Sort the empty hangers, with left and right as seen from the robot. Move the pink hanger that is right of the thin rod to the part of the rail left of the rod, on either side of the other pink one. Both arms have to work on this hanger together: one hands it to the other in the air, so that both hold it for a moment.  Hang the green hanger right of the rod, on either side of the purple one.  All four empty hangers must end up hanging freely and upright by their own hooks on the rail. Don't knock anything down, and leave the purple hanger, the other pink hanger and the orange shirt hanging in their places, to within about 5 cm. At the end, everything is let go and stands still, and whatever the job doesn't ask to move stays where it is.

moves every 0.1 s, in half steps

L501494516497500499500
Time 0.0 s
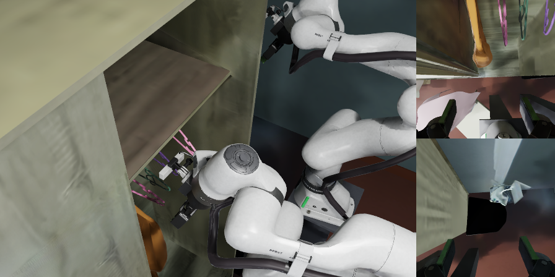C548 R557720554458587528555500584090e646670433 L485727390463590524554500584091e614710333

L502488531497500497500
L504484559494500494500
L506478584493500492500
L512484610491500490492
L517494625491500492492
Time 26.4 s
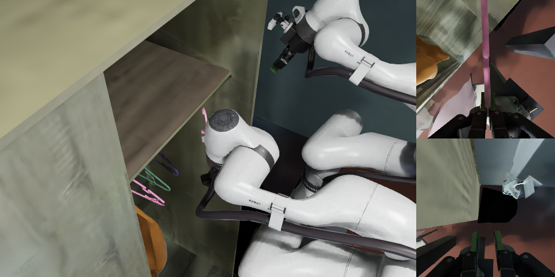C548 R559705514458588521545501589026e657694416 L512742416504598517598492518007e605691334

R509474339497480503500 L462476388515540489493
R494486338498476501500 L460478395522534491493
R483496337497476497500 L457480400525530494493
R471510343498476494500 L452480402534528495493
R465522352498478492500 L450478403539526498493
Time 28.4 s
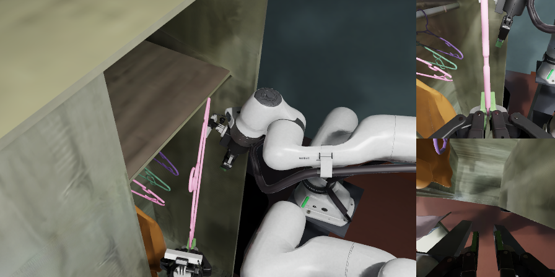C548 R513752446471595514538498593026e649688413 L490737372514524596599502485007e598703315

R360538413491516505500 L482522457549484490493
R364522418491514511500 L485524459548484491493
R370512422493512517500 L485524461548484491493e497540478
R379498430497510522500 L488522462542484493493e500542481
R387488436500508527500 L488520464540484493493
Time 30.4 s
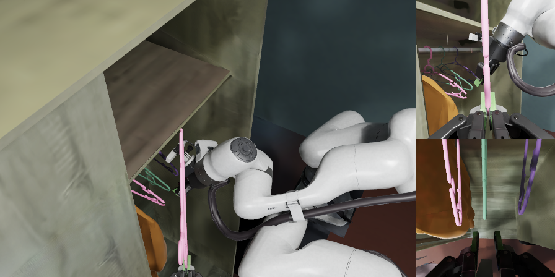C548 R478754427448582525548503588026e627684401 L487741364500479598600500500007e598715310

L503504501
hold
hold
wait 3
R495506504501504496500
R490510507504506492500
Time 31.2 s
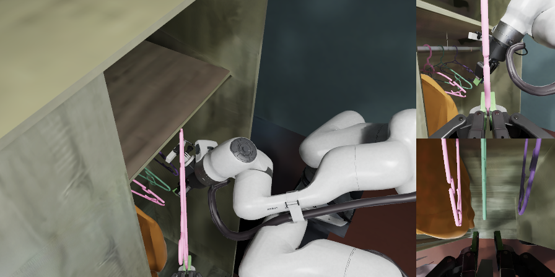C548 R478755427449582525548503587026e626684401 L487741364500479598600500500007e598714310

R475518514504506492500
R463522522504506494500
R470518518504504494500
R469518516
R470516512
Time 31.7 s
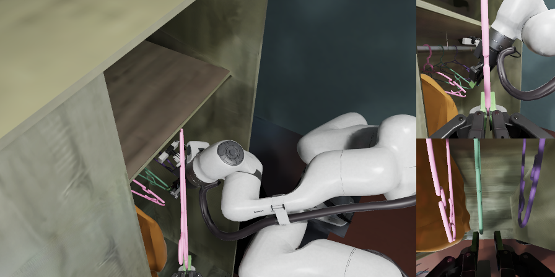C548 R473759431452583530552500585026e619685397 L487742365500480598600500500007e598714310

R471516509
R473514507
R479508500
R480506498497494499500
R482506497497492499500
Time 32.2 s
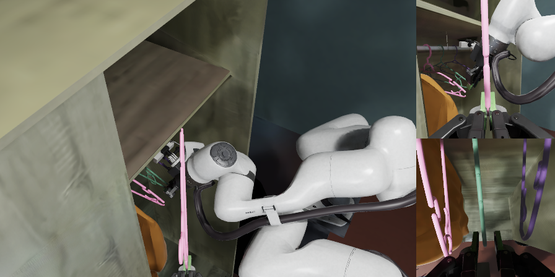C548 R470761434453582531553499585026e614685396 L487741365500480598600500500007e598714310

R480508498498492501500
R479508500497492499500
R479508500497492499500
R482504497497492499500
R487502494497492499500
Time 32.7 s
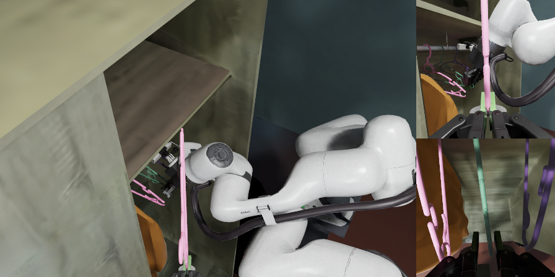C548 R468763435453582531554499584026e611684396 L487741365500480598600500500007e598714310

R491498490497492499473
R493498490497492499473
R493496492497492499476
R493498492497492499485
R496498493497492499492
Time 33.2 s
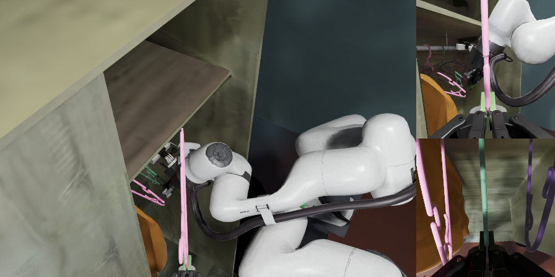C548 R467763434452583530552499585007e610683397 L487741365501480598600500499007e598714310

R496498495497494499493
R497498499498496501493
hold
hold
R503500503
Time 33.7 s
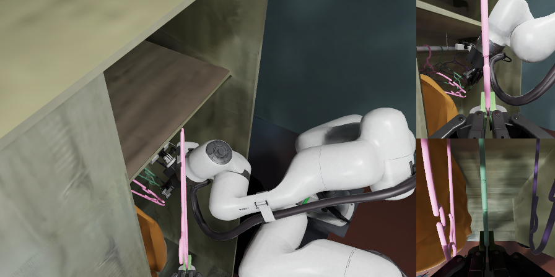C548 R466763433451583527550501587007e609681399 L487741365501480598600500499007e598714310

R504500505
R504500505
R504500505
R504500505
R504500505
R504500505
R504500505
R503500503
R503500503
R503500501
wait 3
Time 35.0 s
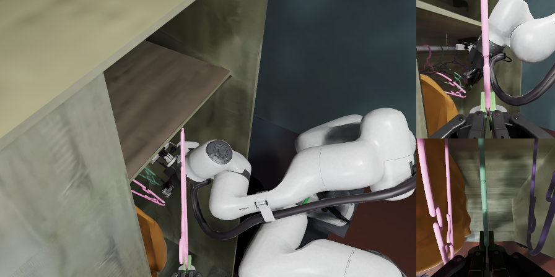C548 R466763434451583528550500587007e609681399 L487741365501480598600500499007e598714310

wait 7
R502490499
R504482499
R507476496
R511472494
R514474491
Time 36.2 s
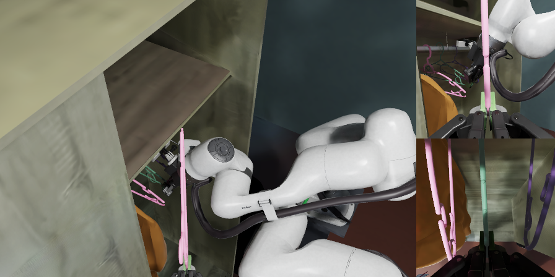C548 R467760433451583528550500587007e612681399 L487741365500480598600500500007e598714310

R516476491
R518478492
R521480493
R523480493
R525482492
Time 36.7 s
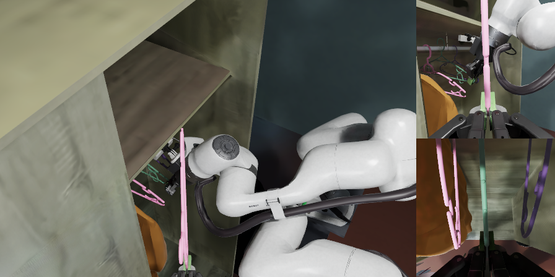C548 R470755431451583527549500587007e617682399 L487741365500480598600500500007e598714310

R529484491
R530488490
R534492489499502498493
R537496486
R539498485
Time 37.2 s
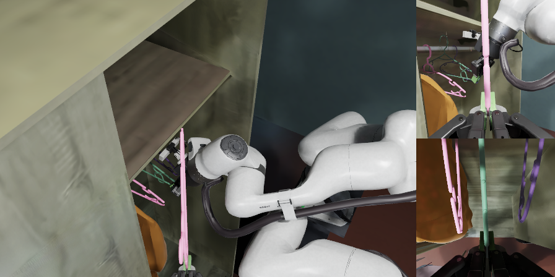C548 R475753428451583527549501587007e623684400 L487741365500480598600500500007e598714310

R541498485499502496493
R547496483498502494493
R551494482495502491493
R549502482491500486493
R546512481489498480493
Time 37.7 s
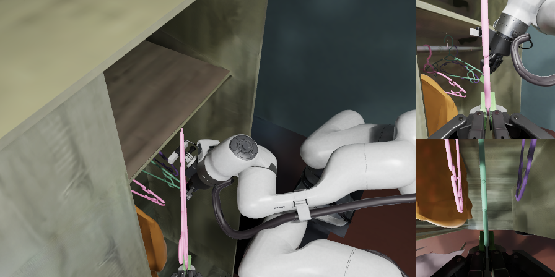C548 R484752423455586525549501587007e630685402 L487741365500480598600500500007e598714310

R544532486485498473493
R542546488481496466493
R540568493475494462493
R536582495469490457493
R538604500468490454493
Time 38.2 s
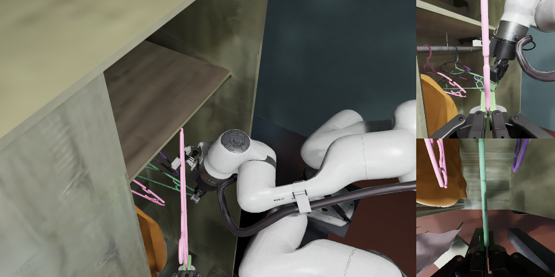C548 R493761423473595517549499587007e628679406 L487741365500480598600500500007e598714310

R540620502466490454493
R542624505468492458493
R547626502469492464493
R545606504472496473493
R542588507477498480493e434454551
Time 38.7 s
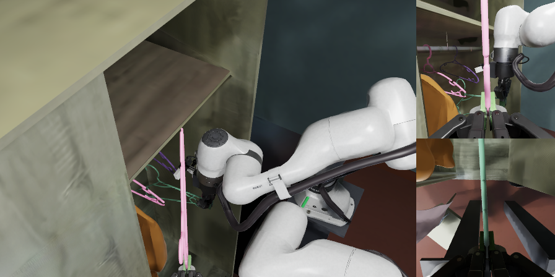C548 R503781428496600504548498588007e615669413 L487741365500480598600500500007e598714310

R535562516482502489493e460466540
R533546523486504496493
R528526533492504502493
R526510540496506506493
R518488543500506513493
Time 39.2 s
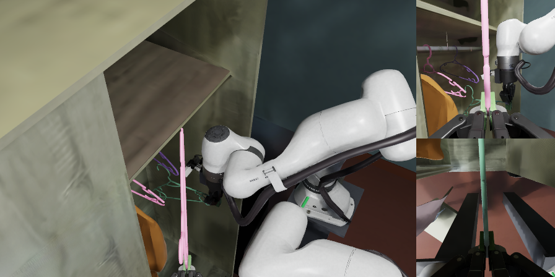C548 R510787435501600500552499585007e614666417 L487741365500480598600500500007e598714310

R512470544504504518493
R504442545511502528493
R500422546517500532493
R496398545522498541493
R493380549527498546493
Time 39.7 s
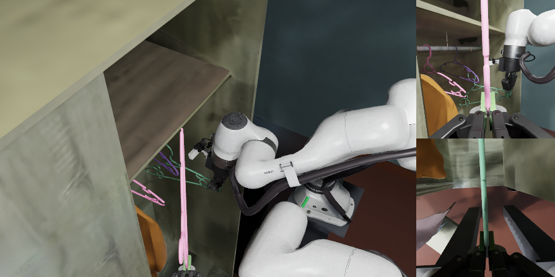C548 R509775443486599508555501584007e629673414 L487741365500480598600500500007e598714310

R489382550529498545493
R486390553529498543493
R477410558527500538493
R468428565525500532493
R461450563518500524493
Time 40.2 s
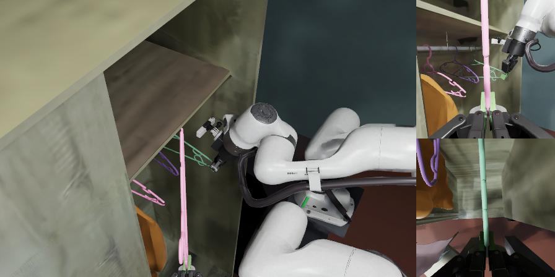C548 R506757450463591521554503584007e645688409 L487741365500480598600500500007e598714310

R460468557514498517493
R468484544509498508493
R478494530505498503493
R485502518
R487504511
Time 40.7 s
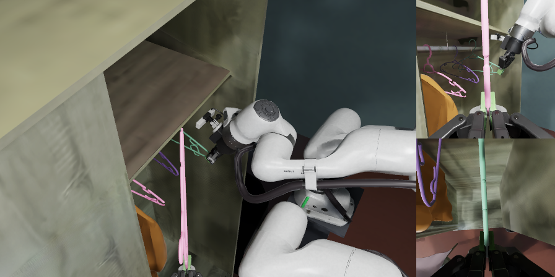C548 R502752456457586526555502583007e644689406 L487741365500480598600500500007e598714310

R487504506
R487504506
R489506506
R490506503
R494504500
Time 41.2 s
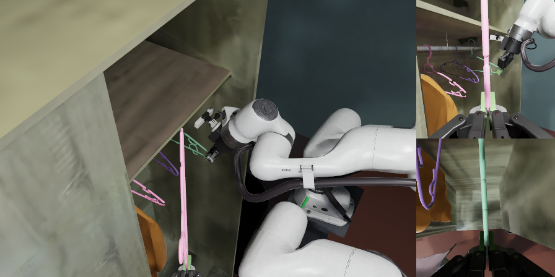C548 R501753457457586526554501584007e643688407 L487741365500480598600500500007e598714310

R495502497
R496500495
R499500496
hold
hold
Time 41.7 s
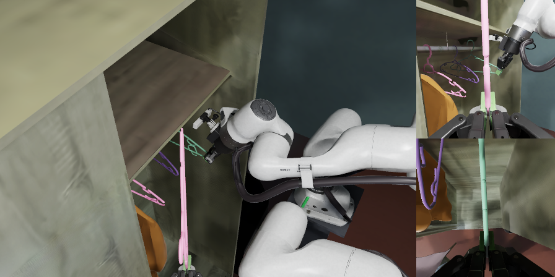C548 R500753457457587526553501585007e641687407 L487741365500480598600500500007e598714310

hold
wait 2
R489496510
R475494519
R462498525
R452504528
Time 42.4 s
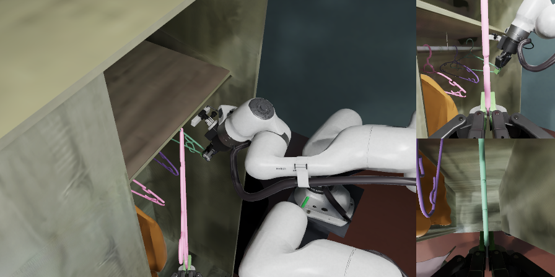C548 R498752459456586527554501584007e639686406 L487741365500480598600500500007e598714310

R449516525
R452526520
R463526510
R470528503496496499493
R475526500496496501493
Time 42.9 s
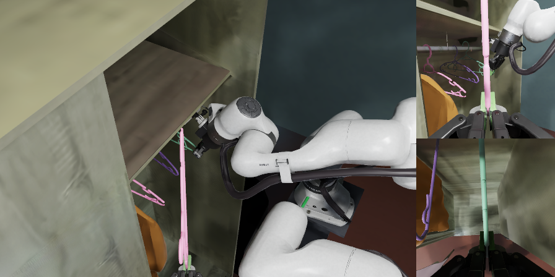C548 R491755465457586529555500584007e627679406 L487741365500480598600500500007e598714310

R479524499
R484520497
R488518495
R490518495
R492520496
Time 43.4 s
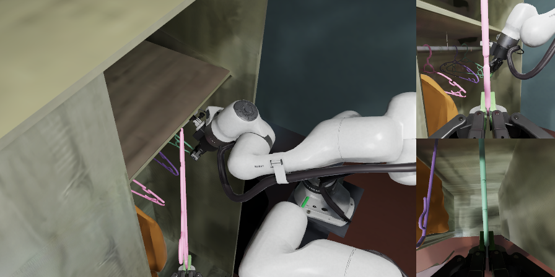C548 R489758465456585528554500584007e624676407 L487741365500480598600500500007e598714310

R492522496e484494501
R495520497e487498498
R497514497
R497506497
R497502497
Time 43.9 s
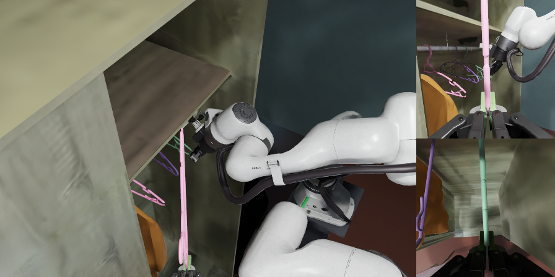C548 R488761465456585528554500584007e621676407 L487741365500480598600500500007e598714310

R499502496
R499502496
R499502496
R499502496
hold
